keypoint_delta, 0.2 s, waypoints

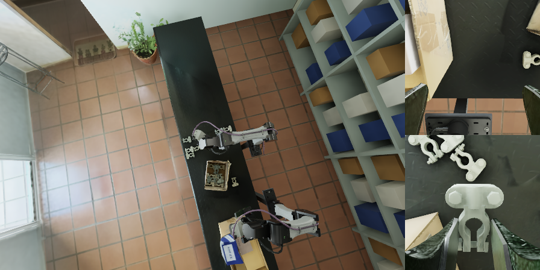R 10 1134 148, -54 83 16, 38 7 92, 28. L 210 1003 -276, -50 85 -14, -24 1 97, 87. Camera 1331, 0 98 18, 100 0 0

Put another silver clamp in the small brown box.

R523488465506499512482497460 L500500500
